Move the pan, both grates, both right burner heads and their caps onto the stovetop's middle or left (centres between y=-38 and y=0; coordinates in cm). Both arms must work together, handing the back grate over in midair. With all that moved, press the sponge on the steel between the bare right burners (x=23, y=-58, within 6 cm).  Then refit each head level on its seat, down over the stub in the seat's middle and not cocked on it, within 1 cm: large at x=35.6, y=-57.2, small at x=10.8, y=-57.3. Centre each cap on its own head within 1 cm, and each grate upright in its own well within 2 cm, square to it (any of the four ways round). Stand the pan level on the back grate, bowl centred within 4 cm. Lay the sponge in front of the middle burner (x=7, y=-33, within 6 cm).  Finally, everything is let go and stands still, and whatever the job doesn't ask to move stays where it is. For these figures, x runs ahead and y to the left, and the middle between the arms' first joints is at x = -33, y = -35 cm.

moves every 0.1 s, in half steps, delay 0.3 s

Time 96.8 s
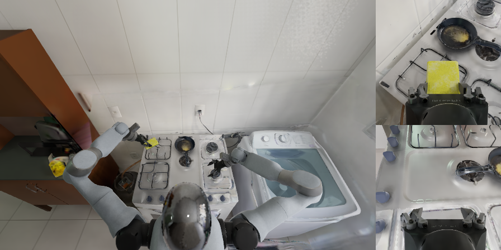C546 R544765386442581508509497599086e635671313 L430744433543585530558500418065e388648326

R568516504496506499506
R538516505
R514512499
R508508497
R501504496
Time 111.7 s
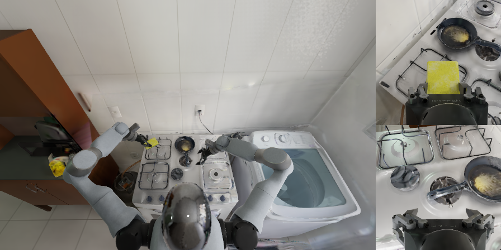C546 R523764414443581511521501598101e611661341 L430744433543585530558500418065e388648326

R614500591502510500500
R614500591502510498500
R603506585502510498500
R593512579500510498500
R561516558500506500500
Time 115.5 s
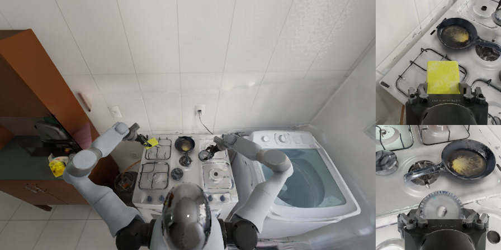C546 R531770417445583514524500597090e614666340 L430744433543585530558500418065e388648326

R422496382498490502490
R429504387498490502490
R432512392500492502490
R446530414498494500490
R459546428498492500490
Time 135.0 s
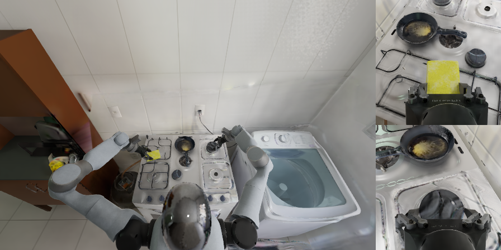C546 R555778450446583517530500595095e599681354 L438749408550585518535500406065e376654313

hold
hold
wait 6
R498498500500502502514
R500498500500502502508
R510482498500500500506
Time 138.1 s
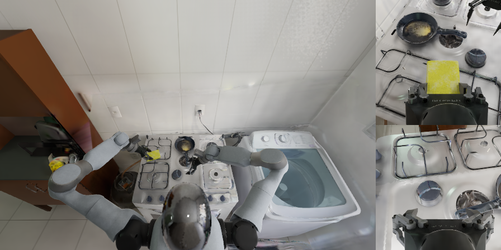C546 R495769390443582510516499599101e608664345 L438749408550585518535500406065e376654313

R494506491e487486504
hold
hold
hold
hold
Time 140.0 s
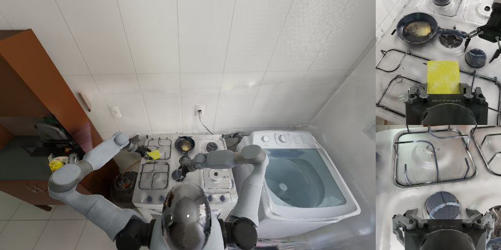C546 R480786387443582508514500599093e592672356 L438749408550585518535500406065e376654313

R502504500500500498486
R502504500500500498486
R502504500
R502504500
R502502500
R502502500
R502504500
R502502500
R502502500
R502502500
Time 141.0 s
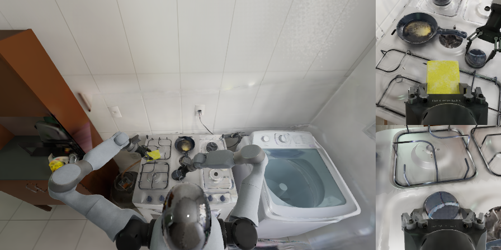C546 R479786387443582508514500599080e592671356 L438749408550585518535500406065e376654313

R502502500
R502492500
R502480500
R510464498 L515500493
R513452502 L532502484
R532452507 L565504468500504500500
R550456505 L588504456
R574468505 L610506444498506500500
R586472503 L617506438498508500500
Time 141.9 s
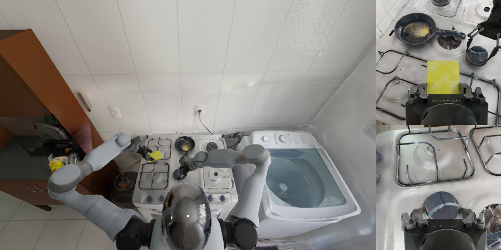C546 R484780387444583507514500599080e597668353 L444750405549585519535500406065e376653313

R604480504 L620510434500510500500
R615482506 L618514434498508500500
R625486506 L616522432498508500500e544468541
R629486505 L615528437500508500500e554466549
R625488506e575514417 L593546443498506500500
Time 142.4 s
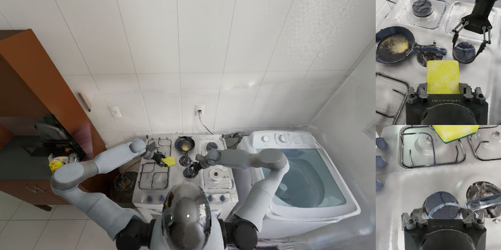C546 R509775387444583507513500599080e612664340 L472752392550585517532500405065e381650318

R618490509e565520423 L580556449498506500500
R602492512 L556570463
R594494512 L544578472e543518557
R579500510 L521586484e536526552
R567504510 L506588489
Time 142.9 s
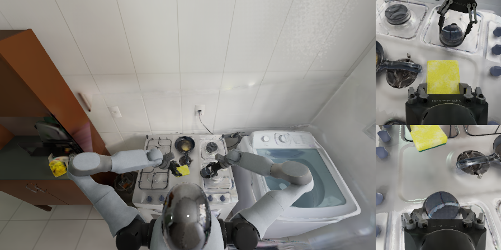C546 R540775386444583507513501599080e628665323 L495764380551585515528500404065e391648330

R546510508 L496568499
R534514508 L496546503
R515518503 L499530506
R505520503 L498526502
R498518502 L499514504
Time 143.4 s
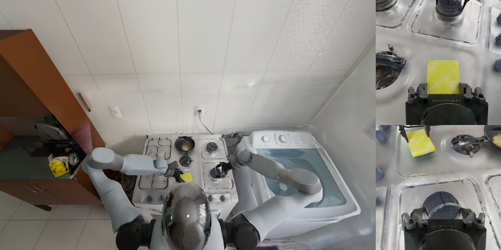C546 R555778388444583508514500599080e633668316 L498781378551585514527500404065e397655340

R498516502e503514504 L498506502
R498508502 L499502504
R499498504
hold
hold
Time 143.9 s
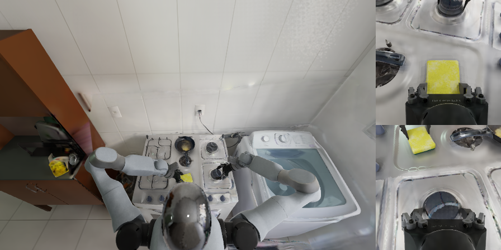C546 R556783388444582508514500599080e633670317 L498784378551585514527499404065e398657342

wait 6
R498498500500500502523 L500500500500502500537
R498498500500500502523 L500498500500502500537
R498498500500500500518 L498500500500500500527
R500500500500500500506 L500500500500500500509
R506484499 L491480497
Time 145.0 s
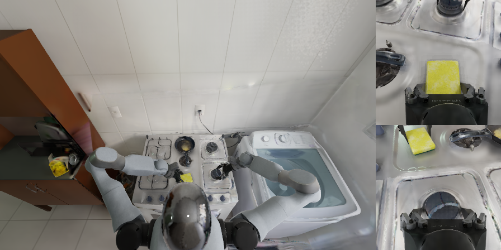C546 R556783388443582508514500599096e634671316 L498784378551585514527500404093e398656342

R514466498 L485462495
R524442498 L472430493
R530426495 L463410486
R498428498504498501500 L441408511504502499500
R463438498504498501500 L423420526508506499500
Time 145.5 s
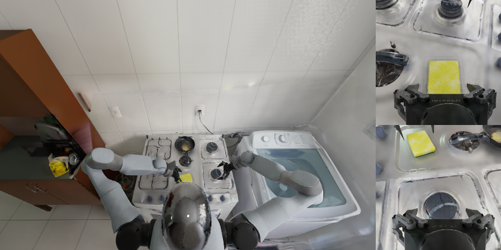C546 R559776387443582507514501599102e635669313 L494777377551585513527499404102e394653336

R417454493505494503485 L405446558510506498486
R387466494509492503485 L396468578512506498486
R372484488507492503479 L391486593514506498480e464530468
R367494485505492503487e469496563 L393492594513506496488e471534483
R367498485504490501483e462500570 L393498594513506496484
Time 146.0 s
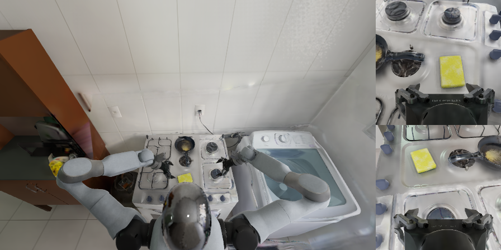C546 R547762388442581511512496599090e634666312 L474760386553583515520505402090e382649320

R365498486505490503489 L391500595514506498489
R366498488505492503484 L389502595514506498484
R370500487504492501489 L387502595514506498488
R370498487506492501483 L387500595514506498483
R370498487507492503488 L387498595514506499489
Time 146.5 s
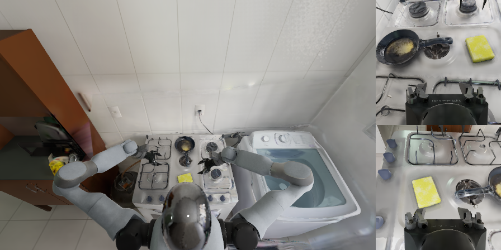C546 R513760387439578512508491599066e623664328 L449759408558579520512516402067e378656319

R367500485505490503482 L387498597514506499483
R370502491504492501487 L387498597514506499488e520560557
R382504497506494501485 L397502592514506499483e525568561
R392508497505494503491 L408502586514504498489
R424512497502496502494 L436508564510502500493
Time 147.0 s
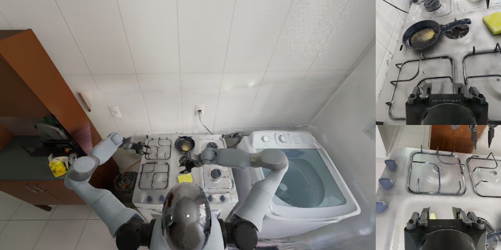C546 R480759385437576513502485599041e605664346 L423760430562575523503527404042e382666330

R453514500 L458512548507498503500
R480510502 L482506524
R492506501 L494502509
R498502500 L496498503
hold
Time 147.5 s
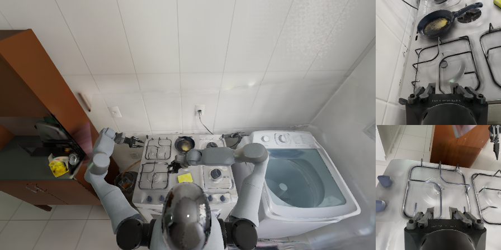C546 R463762385435575513499483598031e591666355 L410762444564572526501533406032e388679341

hold
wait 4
R488514502 L511512504
R476528504 L522526510
R461544507 L537544516
R453554510 L544552520
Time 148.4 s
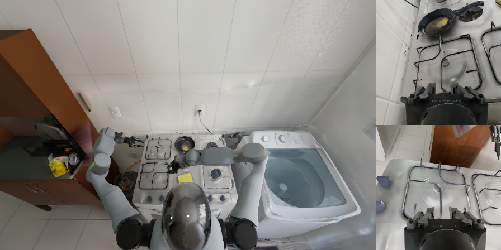C546 R462763385436575513499483599031e588668357 L410763444564572527502534406032e390681343

R459552509 L542546519
R467542510 L531536515
R477530510 L521526513
R483524509 L516520509
R491514508502500500469 L507510507500498500469
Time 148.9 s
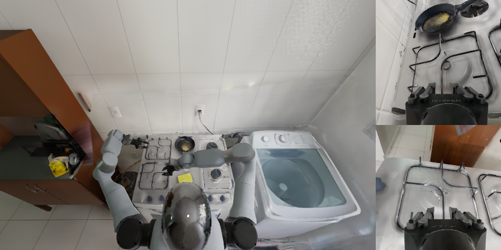C546 R452773386435575512499483599031e580674361 L420773448564572526501534406032e394685347

R497506507502500500469e504518501 L500502502500498500469e493508495
R501502504500500500480e508516501 L498500500500500500481e493506495
R502502502
R505502503
R505502503
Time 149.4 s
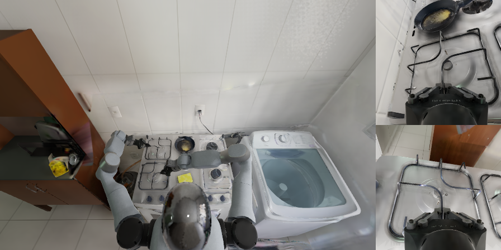C546 R449777387435575513499483598005e576678363 L422776449564572527501533406005e395688348

R503502504
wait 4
R502482502 L500480502
R502462502 L500460502
R504432499 L507432503
R504410497 L512420500
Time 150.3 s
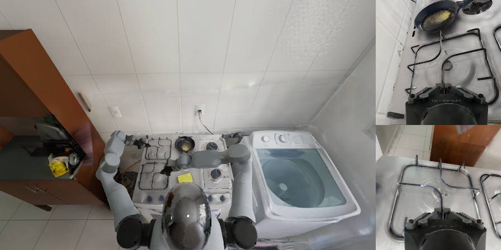C546 R449777387436576513499483599005e578677362 L423776449564573526501533406005e395686347

R543418500 L553432499
R579434500 L589448498
R612462502 L625472492
R624478498 L637486492e508470501
R630488497e602476433 L642498489e516480507
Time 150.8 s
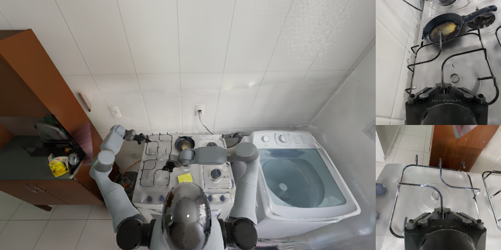C546 R460761388436576512500483599005e588670356 L431760451563572528502534406005e394676345

R628490497e596482426 L643494493
R628492499 L641494495
R628492501 L637494496
R626490502 L635494496
R626490502 L635494496
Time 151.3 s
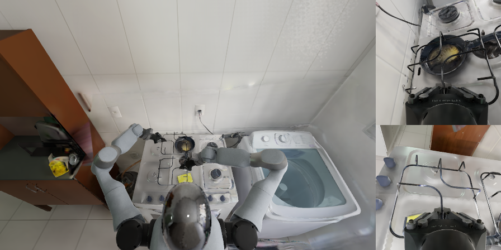C546 R493759388436576512499483599005e613665340 L465758450563573527502534406005e399670348

R626490502 L635496496
R627490506e563530409 L635498496
R630490509e555534411 L633500496
R628488512 L632498499
R628492512 L627498504e568522526
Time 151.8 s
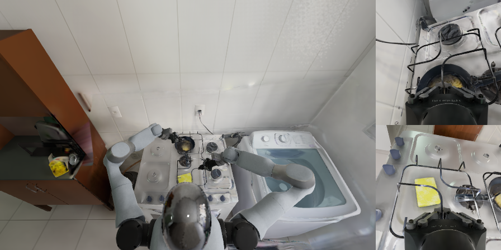C546 R527759387436576511498484599005e631668319 L500758450563573527501534406005e414668355

R630496511 L627502506e572530526
R616510510 L615516506
R602522512 L600526504
R566544506 L556548508
R538564505 L530562509
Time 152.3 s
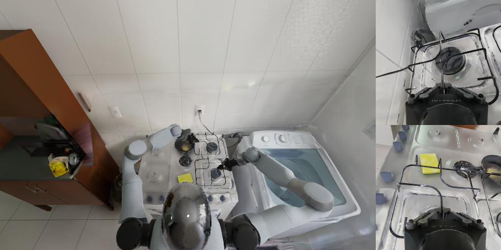C546 R560761388436576512499483599005e640675302 L534760449564572526500533406005e432673362

R512556500 L506556509e509550506
R502542502 L499544506e501540504
R494526503 L499524506
R494520501e499510506 L497520507
R494508503 L501510504
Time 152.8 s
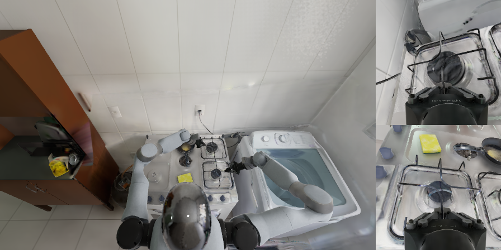C546 R570774388436576513500483599005e641679301 L543774449564573526501533406005e441683364

R495498505 L499504504
R498498502 L497500505
hold
R498498502
hold
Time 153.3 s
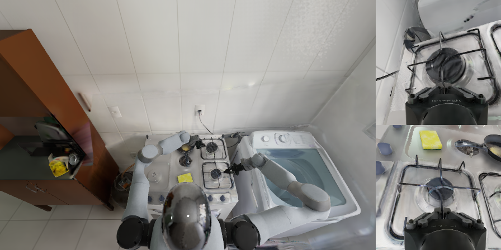C546 R570777388436576512499483599005e641680302 L543776450564572526501533406005e441686365

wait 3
L500498500500500500527
L500498500500500500527
R498498500502500500527 L487486494500500500521
R500498500502500500527 L474472489500500500506
R511482494500500500521 L447448479
R523470494500500500506 L435434465
R533452500 L411436459498494498500
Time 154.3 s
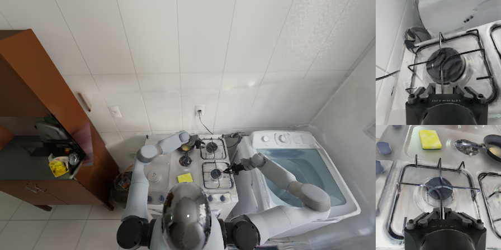C546 R570777389436575513499482598025e641680301 L539773450564572527502534406031e436682363

R539440503504498497500 L398450453495490497500
R511444528513492492500 L387468447493490497515e379474447
R478456547520488488500 L385472450493488497515e383484440
R434472561525480483500 L386476451495486495519
R409484571529474481500 L386478453495486495512
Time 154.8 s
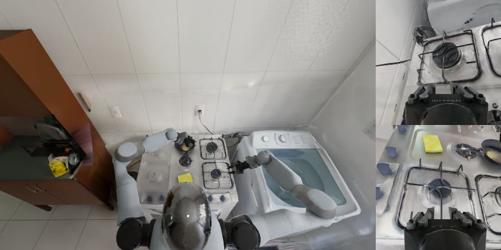C546 R576766389437577514496480598030e641679299 L514758442563571531509532406036e412671354

R391494572529472479500 L382486452493486497516
R393502570527474479500 L382484454493486497511
R390506568527474479500 L382482456493484497516
R393506572529474479500 L380484456493484495511
R393506574529474479500 L382482456495484495516
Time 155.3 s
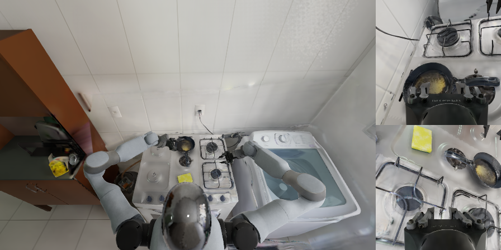C546 R555761408448582523472458586030e632671316 L482752433561570536524527407062e386669335

R393504574527476479500 L379484459495484497511
R403508568525478481500e425500579 L383482458493484495516
R414512564521480484500e429508568 L381482462493484495511
R441518545512488490500 L390482467495486497514
R461518531509494494500 L399482469497486496509
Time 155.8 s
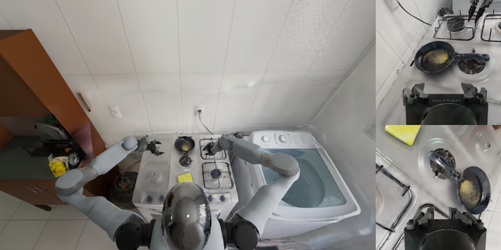C546 R528762428457584534445446564030e616665338 L449747423558570542540521411084e369673312

R487512517 L427488479497488496509
R496506503 L451494486497492496505
L479496494
L490498500
hold
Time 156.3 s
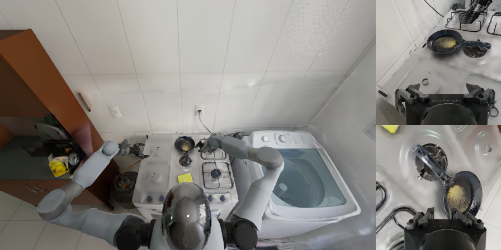C546 R519765434459583537439445557030e606666347 L427744416555570546549517415101e362679296

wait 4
R492516510
R481530520
R470550528
R465558533
R468556528
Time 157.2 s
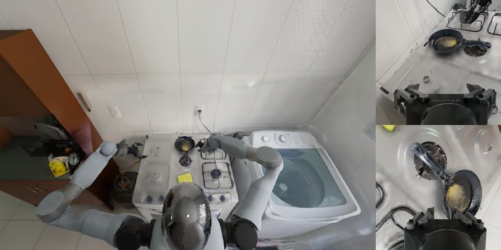C546 R517768436459583538439445557030e603668349 L425744416555570546550517415101e362680294

R476548523
R483534517
R486526511
R493514505500500500470
R496506503500500500470
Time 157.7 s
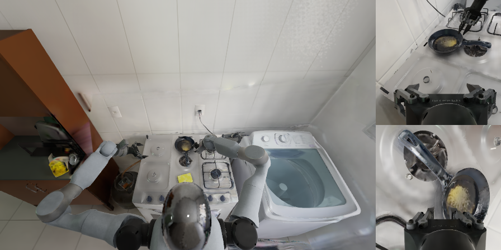C546 R511780443460583537439445557030e595675355 L425744416555570546550517415101e362680294

R498500502500500500481
hold
R499504496
R499504496
R499504496
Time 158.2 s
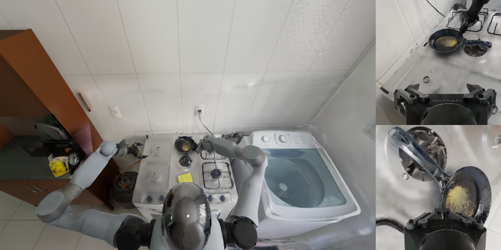C546 R510781444459583538439444557004e593676357 L425744416555570546550517415101e362680294

R500502498
R500502498
R500502498
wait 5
R500484498
R500466498
R504428501
R508394509
R531392515505504503498
R554414509505506503498
R593450499505508503498
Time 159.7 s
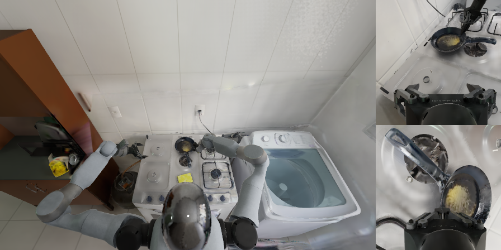C546 R511773442461585535438448558003e597673354 L425744416555570546550517415101e362680294

R615470494505510503498
R628484491504512501498
R626482491504512501498
R625482492505510503498
R627482493505510503498e569516431
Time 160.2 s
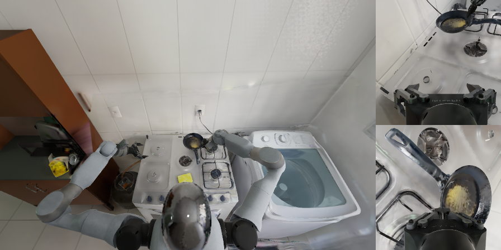C546 R535764439463585538442447562003e611667343 L425744416555570546550517415101e362680294

R611492496505512503498e556520441
R593498499505510503498
R555508500502504502498
R530512507
R508510511505502503498
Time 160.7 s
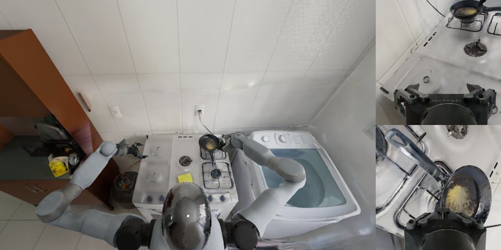C546 R565766435466585541447447566003e625670330 L425744416555570546550517415101e362680294

R504510511
R506504509
R507500505
R505498505
R505498505
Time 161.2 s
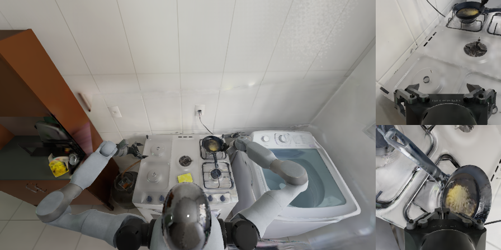C546 R568769435465584542448445566003e627672327 L425744416555570546550517415101e362680294

R505498505
R505498505
R505498503
R505498503
R505498503
R504498501
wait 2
R500498500500500500531
R500498500500500500531
R505482493500500500524
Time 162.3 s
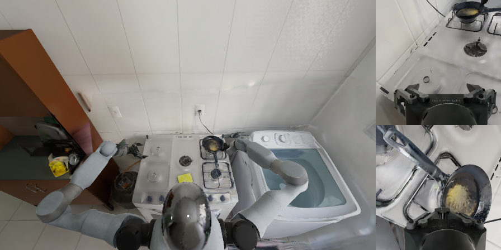C546 R568769435466584543448445566003e627672327 L425744416555570546550517415101e362680294

R510466486500500500507
R517438471
R522420455499502504500
R527418444492510512506
R527426436485516519506
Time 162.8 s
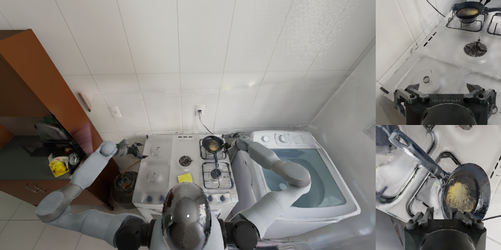C546 R572764432467584542448446566032e630671322 L425744416555570546550517415101e362680294

R526438432482522524525
R526446432478526526522
R525454424473530531535
R529454422470534534525
R527460426471532532531
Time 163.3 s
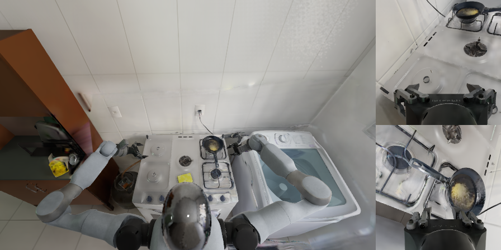C546 R581748415460585535470452582055e638672304 L425744416555570546550517415101e362680294

R523464435475530529520
R514472453482520522518
R509480470488512514510
R504486487495506507505
R500492498
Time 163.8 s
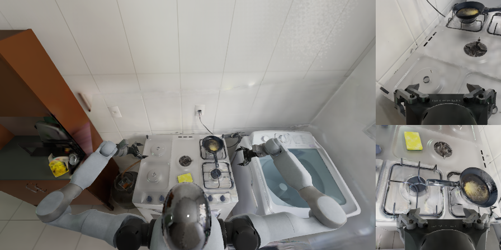C546 R588741396446580526505472596096e643679290 L425744416555570546550517415101e362680294

R496492503
R496492503
R496492503
R496494503
R496496501
hold
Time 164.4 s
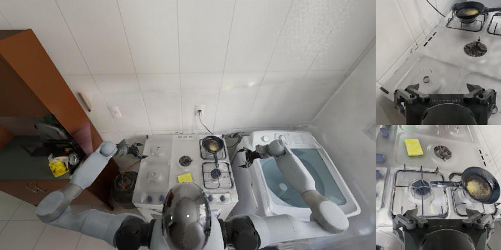C546 R588740394445579526508475596101e644681287 L425744416555570546550517415101e362680294

hold
hold
hold
hold
hold
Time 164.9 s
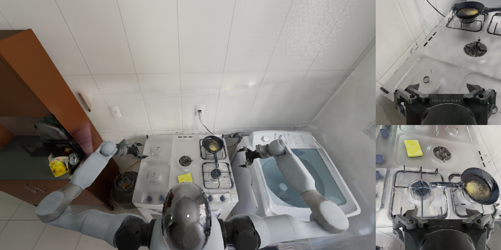C546 R588739394445579526508474596101e644681287 L425744416555570546550517415101e362680294

hold
hold
hold
hold
hold
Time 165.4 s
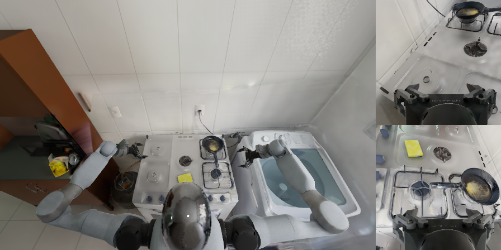C546 R588739394445579526508474596101e644681287 L425744416555570546550517415101e362680294

hold
hold
hold
